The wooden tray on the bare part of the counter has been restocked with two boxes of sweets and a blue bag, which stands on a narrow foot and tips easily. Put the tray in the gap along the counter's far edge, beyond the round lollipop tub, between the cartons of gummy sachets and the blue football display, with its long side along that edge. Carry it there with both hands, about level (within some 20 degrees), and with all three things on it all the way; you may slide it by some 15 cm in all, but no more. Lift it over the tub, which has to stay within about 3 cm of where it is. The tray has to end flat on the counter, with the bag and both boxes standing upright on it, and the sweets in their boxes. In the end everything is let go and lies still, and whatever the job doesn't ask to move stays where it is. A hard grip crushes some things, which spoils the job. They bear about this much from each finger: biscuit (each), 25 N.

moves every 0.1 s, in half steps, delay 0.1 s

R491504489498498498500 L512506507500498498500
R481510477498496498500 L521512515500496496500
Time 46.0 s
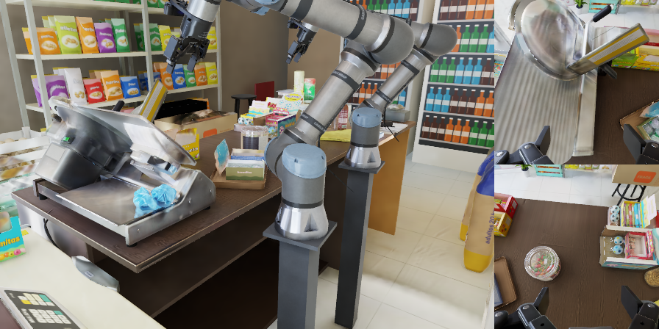C519 R549528690459588525550498587088 L451525519458588524551501586088

R462520456494492494500 L542526528500492492500
R447530439492488492500 L560538540501490490500
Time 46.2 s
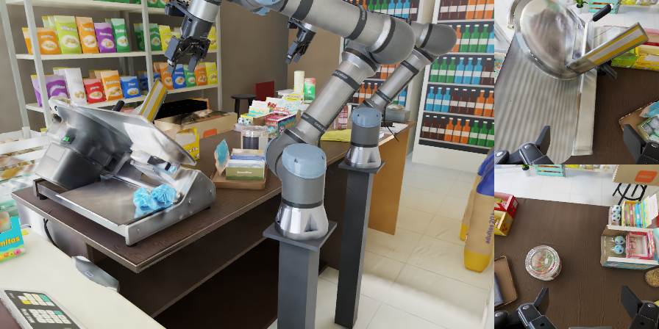C519 R547529687460588524549499587088 L453526521459588523550500587088

R429548416491484487492 L579558551501486486492
R414562399489482485492 L595574560501484482492
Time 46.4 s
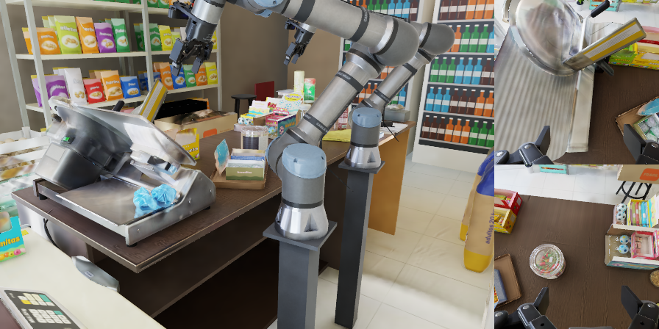C519 R545531684460589522547499588088 L457528523460589523548499588088

R406578388487480483488 L604590564501480480488
R403592382487478483488 L608602566501480478488
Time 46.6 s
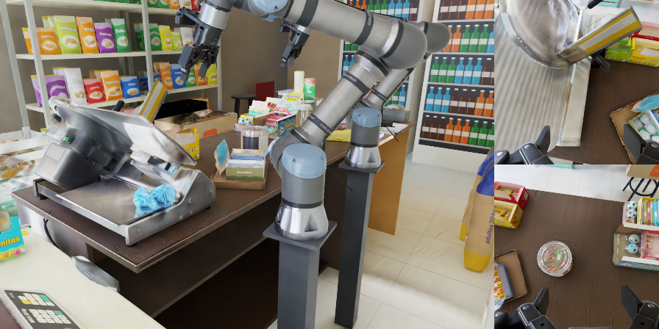C519 R539535678462591518543500590081 L462533527463590521545497589083

R403602382487476483491 L608612564499478478489
R403610382485476483492 L605618562499478478492
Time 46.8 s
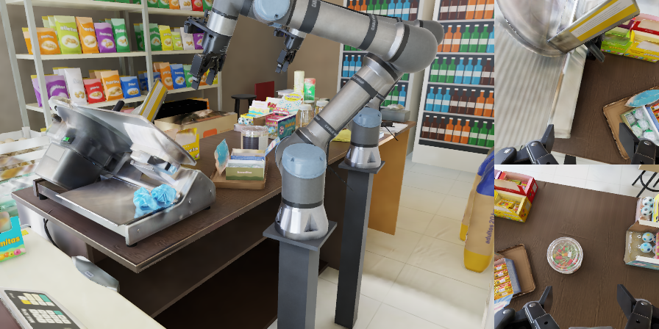C519 R533540671465593514539501592076 L469539531467592520541495591077

R406618386485476481491 L601626560499478478490
R410622391485476481492 L597630558501478478492
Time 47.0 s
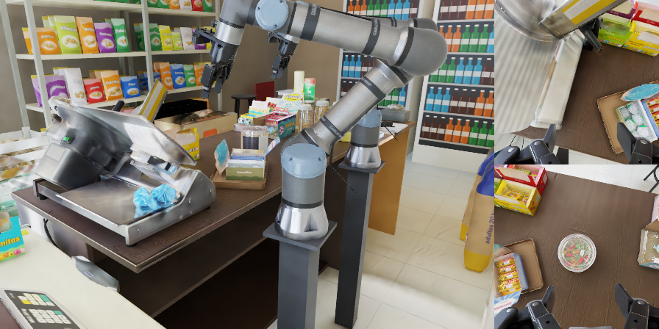C519 R527547664468594509534503594072 L475547535470594519536493593073

R414630395485476481492 L591636555501478478490
R418634399485476481492 L587640553501478478492
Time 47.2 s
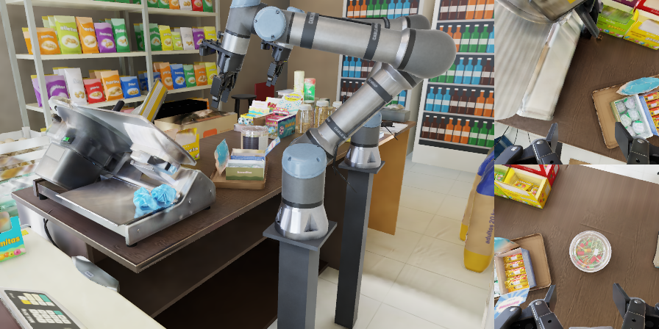C519 R520556656472596504529505596068 L482557539475595517530491595068

R421640403485476483492 L581644549501478478491
R425646408485476483492 L577648547499478478492
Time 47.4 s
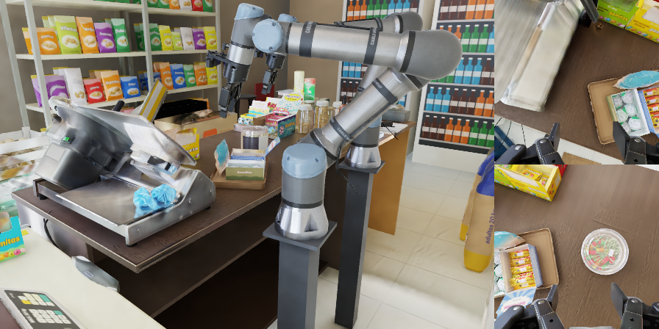C519 R517562652475597500525506597064 L486563541477596517526489596065

R433648416487476483492 L568650544499478478491
R438650422487476483492 L560650542499478478493
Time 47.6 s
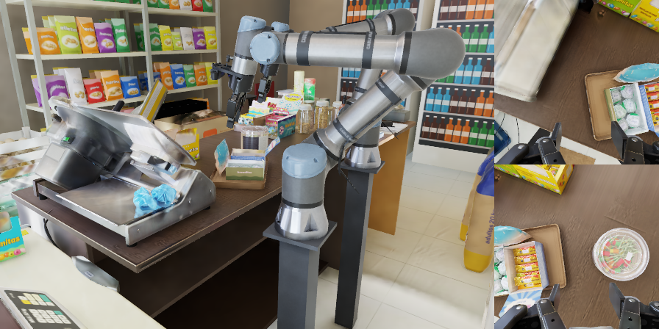C519 R512571646478598496520508598060 L490572544481597516522488597061

R450640437489478483493 L546638535499480480492
R459630448489480485494 L534628528501482482494
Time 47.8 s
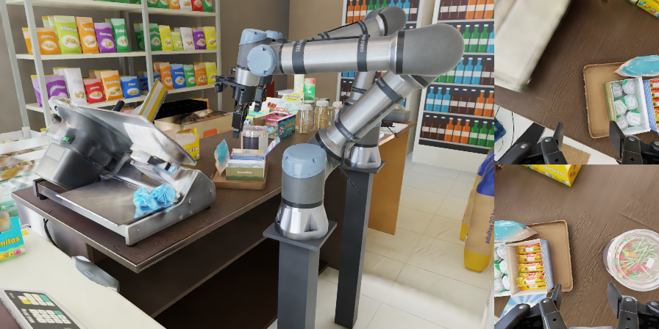C519 R508580642482598493516510598057 L494581547485598515517488598057

R472608462491484487500 L523604521501486486495
R480590473492488492500 L513586517501490488500
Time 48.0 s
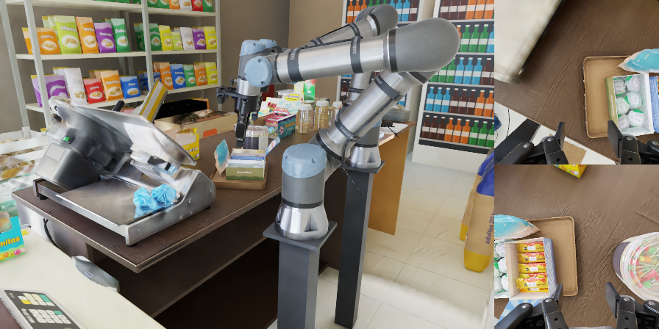C519 R506589638486598489512512599053 L496589549488598515512487598054

R489562483494492494500 L507558510500492492500
R493540490496496496500 L504536506500496494500
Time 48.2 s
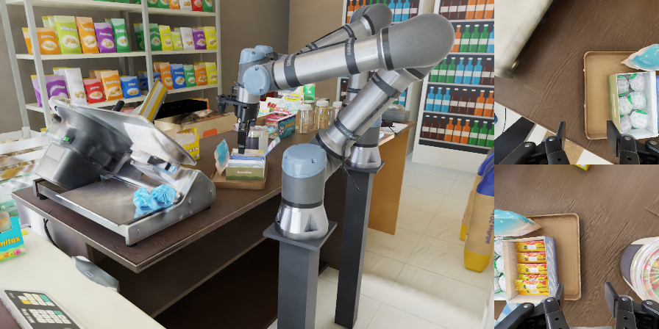C519 R505592637487598488510513599053 L496593549489598514510487599053

R496522496 L502520504
R498512498 L502510502
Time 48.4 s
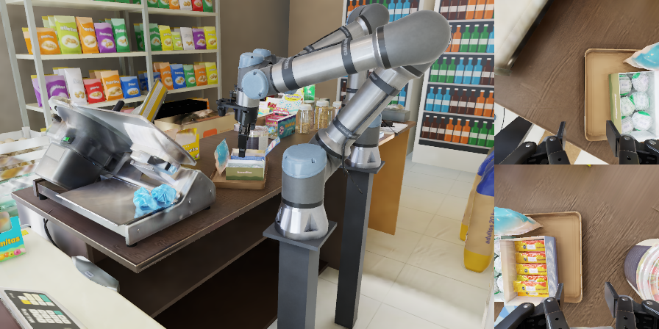C519 R505594637488598487510514599053 L496595550490598514509486599052

R500506498 L502506502
hold
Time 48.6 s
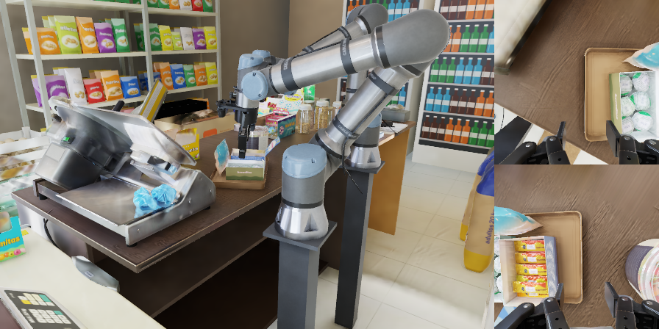C519 R505595637488598487510514599053 L496595550491599514509486599052

hold
hold
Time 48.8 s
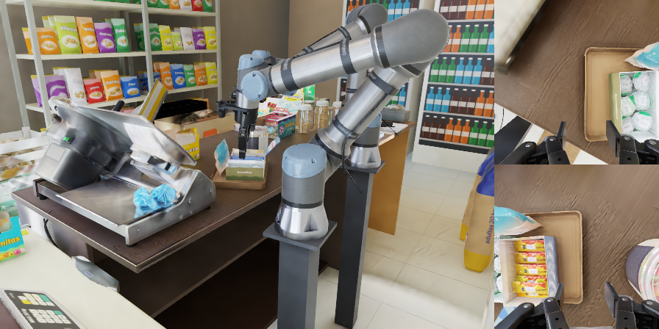C519 R505595637489598487510514599053 L496595550491599514509486599052

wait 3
R494512500500500500495 L496510504500500500495
R490524499500500500495 L492522506500500500495
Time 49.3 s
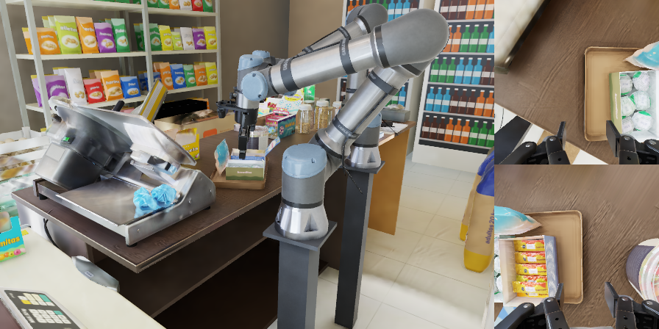C519 R505595637489598487510514599053 L497596550491599515509486599052

R480550497500500500485 L485548513500500500486
R474572495500500500485 L479570517500500500486
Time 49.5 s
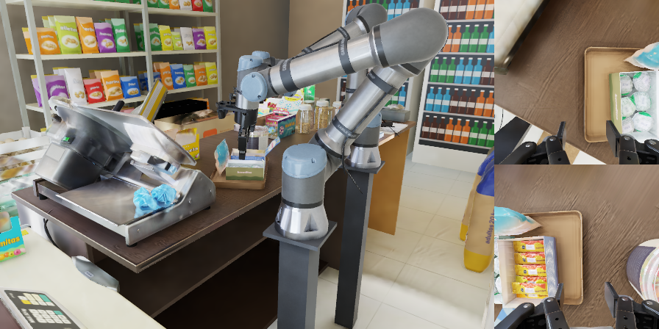C519 R503598636489598487510514599049 L496598551491599515509486599048

R473594490500500500481 L479594521500500500481
R471612488500500500482 L479610523500500500483
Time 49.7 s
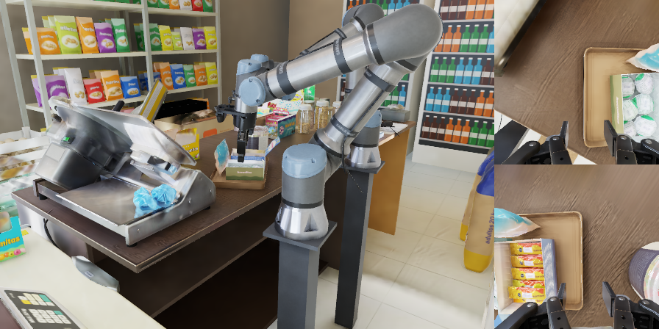C519 R502603636489598487510514599039 L494603552491599515509486599040

R475614487500500500491 L481612521500500500489
R479612487500500500492 L485610519500500500492
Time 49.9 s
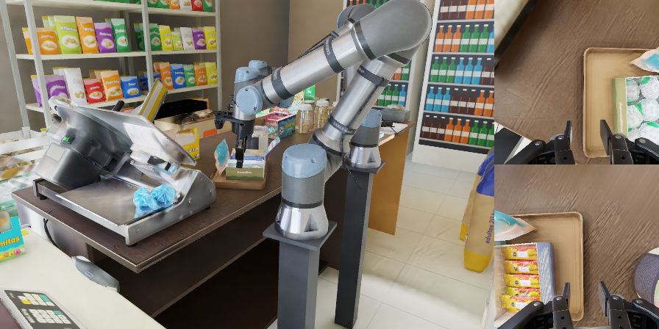C519 R500609635489598487509514599031 L493609553491599515509486599033

R483598489 L487598515
R487586489 L491586512
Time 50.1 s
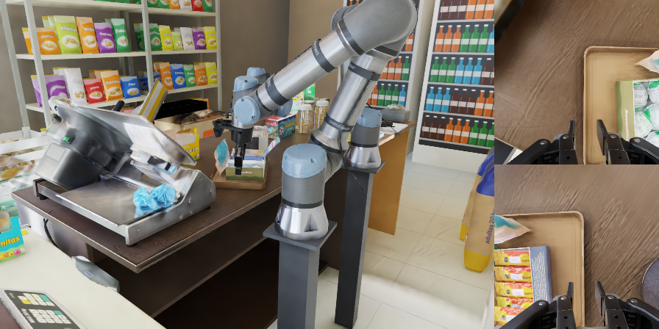C519 R499615635489598487509514599030 L492615554491599515509486599030

R490570491 L493568510
R492556494 L496554508
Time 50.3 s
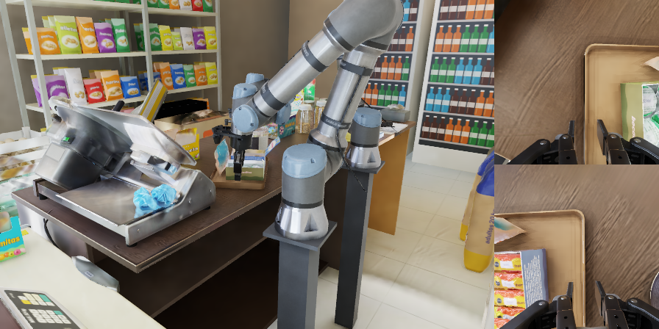C519 R498620634489598487509514599030 L492620555491599515509486599030

R496540496 L496538506
R496528498 L496528504
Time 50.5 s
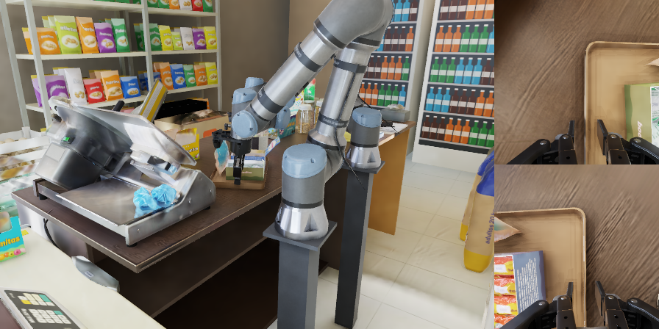C519 R498624633489598487509514599030 L492624556491599515509486599030

R498518498500500500490 L498518502500500502490
R498510500500500500490 L498510500500500502490
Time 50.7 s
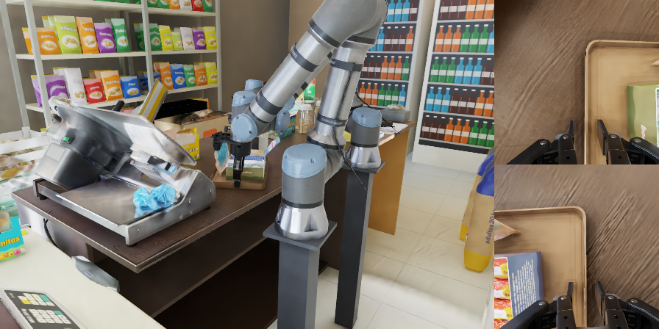C519 R498625633489598487509514599030 L491625556491599515509486599030

R500504500500500500470 L500504500500500500470
R500502500500500500470 L500500498500500500470
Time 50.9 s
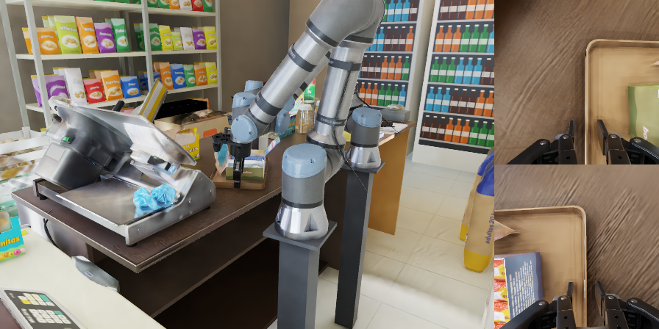C519 R498625633489598487509514599021 L491625556491598515509486599024

R500500500500500500479 L500498498500500500476
R500498500500500500480 L500498498500500500480
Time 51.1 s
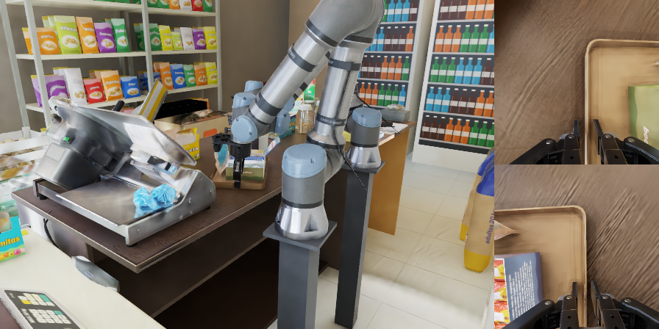C519 R498625633489598487509514599006 L491625556491598515509486599010

R500498500500500500494 L498498500500500500490
hold
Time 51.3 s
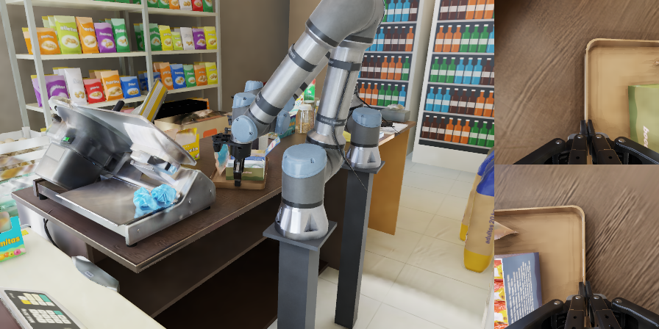C519 R498625633489598487509514599004 L492625556491599515509486599004

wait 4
R498492500 L498492500
R498484500 L498484500
R498468500 L500468500
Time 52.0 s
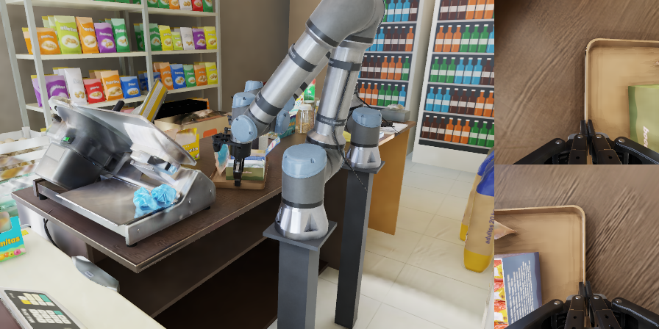C519 R498625633489598487509514599004 L491625556491599515509486599004

R498456500 L500456500
R500444500 L500444500
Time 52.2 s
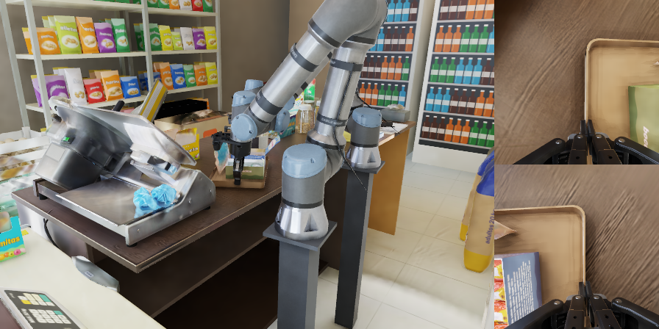C519 R498623633489598487509514599004 L491623556491598515509486599004

R500436500 L500436500
R500440500 L500440500
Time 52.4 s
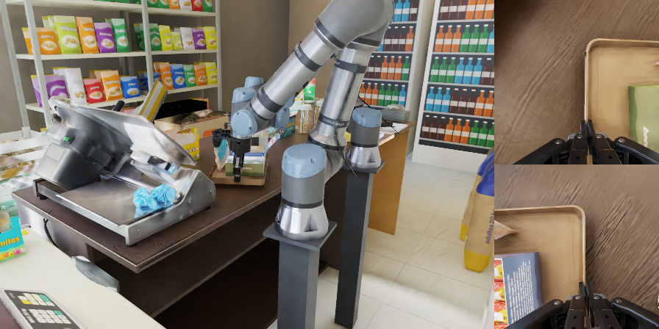C519 R498620633489598487509514599004 L491619556491598515509486599004

R500446500 L502448500
R500462500 L502464500
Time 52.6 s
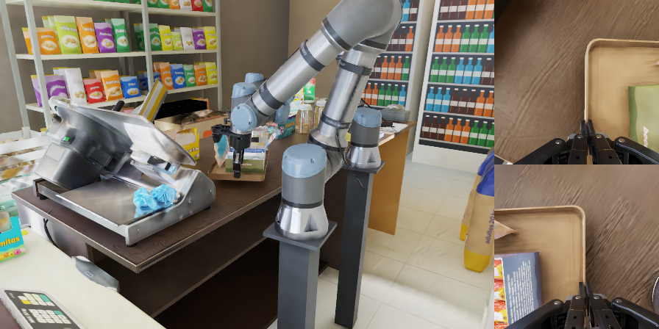C519 R498616633489598487509514599004 L491615556491598515509486599004

R498476500 L502478500
R498488500 L502488500
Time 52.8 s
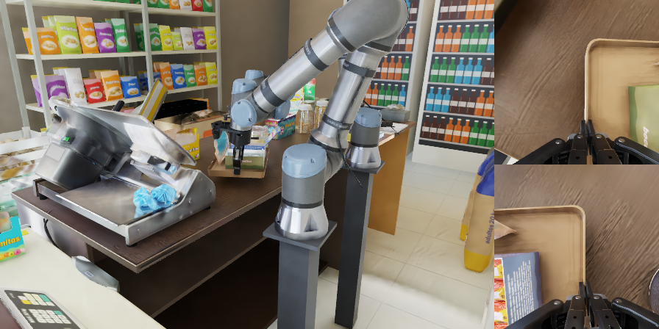C519 R498614633489598487509514599004 L491613556491598515509486599004

R498494500 L502494500
hold
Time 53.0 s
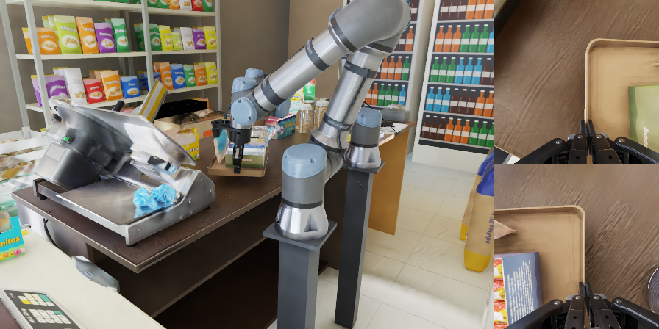C519 R498613633489598487509514599004 L491613556491598515509486599004

hold
hold
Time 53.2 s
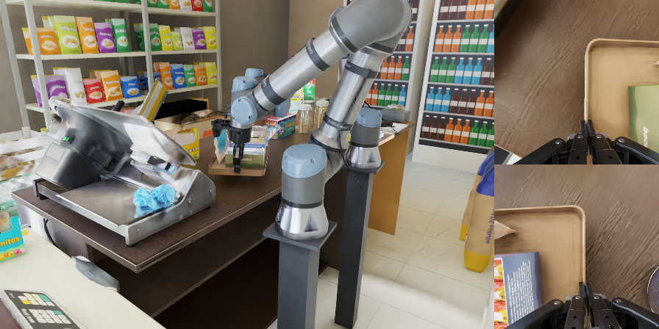C519 R498613633489598487509514599004 L491612556491598515509486599004

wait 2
R500492500 L500494500
R500484500 L500488500
R500470500 L500472500
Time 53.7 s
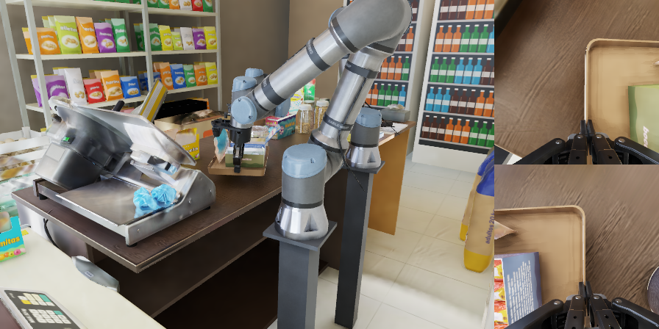C519 R498612633489598487509514599004 L491612556491598515509486599004

R500456500 L500456500
R502438502 L500436502
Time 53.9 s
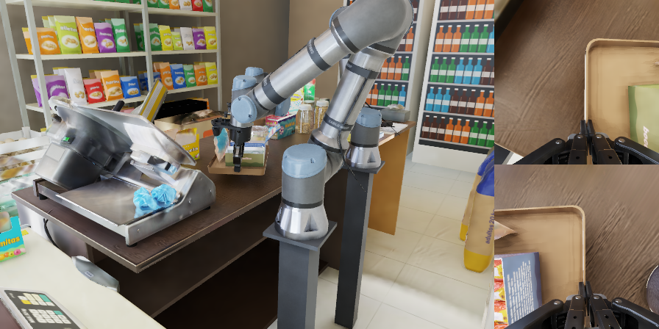C519 R498611633489598487509514599004 L491610556491598515509486599004

R502424504 L502422504
R507408516 L505406516
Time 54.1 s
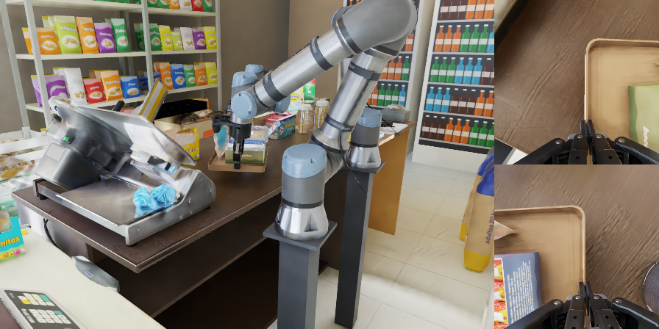C519 R498607633489598487509514599004 L491607556491599515509486599004

R512398529 L510396527
R521400551 L517400549
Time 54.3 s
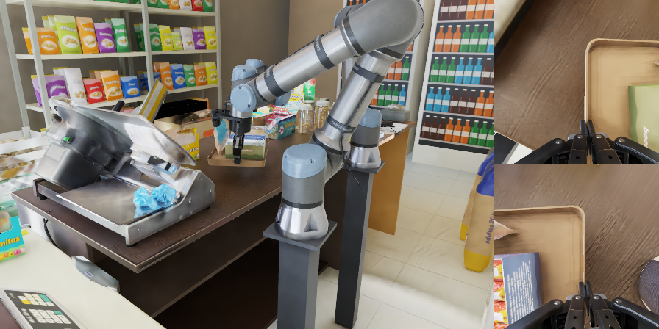C519 R498601634489598487509514599004 L492601557491599515509486599004

R528406570500502500496 L524406570
R540426596500504500496 L528426598500504500496
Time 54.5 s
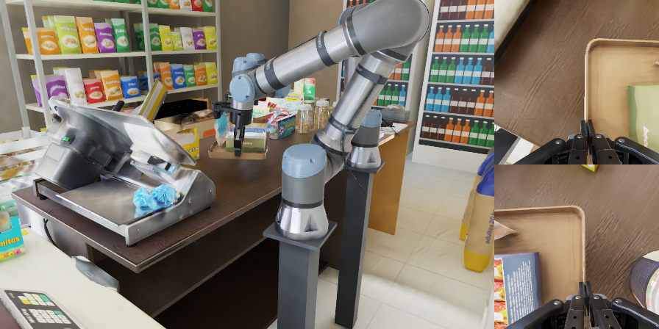C519 R499595638488598487509514599004 L493595560491598515509486599004

R549446619500508500496 L529444620500508500496
R560466640500514500496 L524464644498514500496
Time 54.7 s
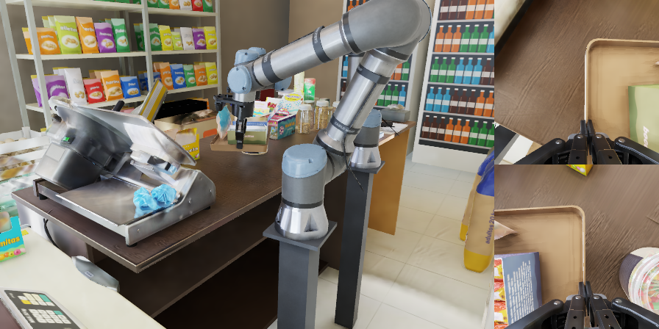C519 R502590644488598487510514598004 L494590566491598515510486598004

R565480654500518500496 L517478659498518500496
R569490664500524500496 L504490673500524500496
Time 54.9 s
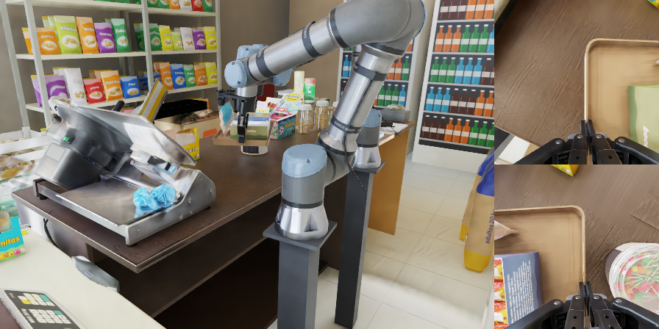C519 R505588652488598487513514598004 L496588575492598515513486598004

R572498668500528500496 L495496682500528500496
R568502670500532500496 L479500687500532500496
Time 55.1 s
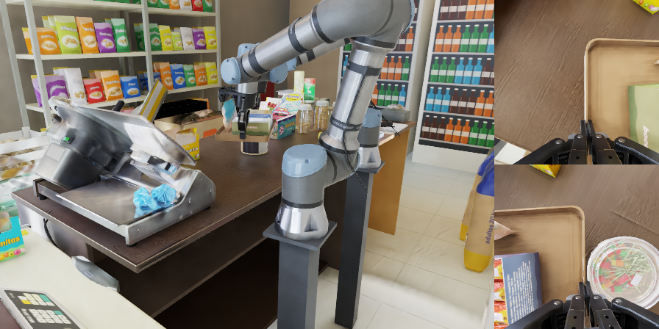C519 R509588662487598488518514597004 L496587585492599515518486597004

R564502670500534498496 L469502693500534500496
R554504667500536498496 L455502696500536500496
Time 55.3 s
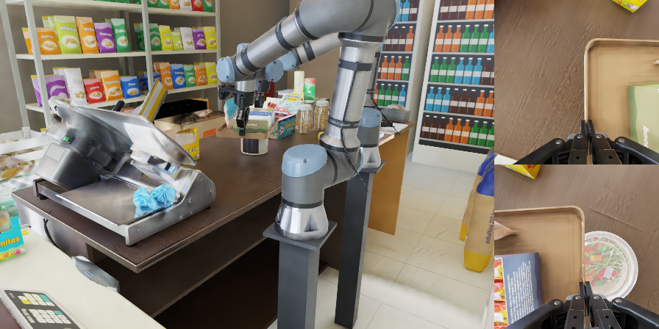C519 R513587672486598489525514596004 L495587597494599516525486596004

R546504667500538498496 L442502699500538500496
R533504662500540498496 L428502700500540500496
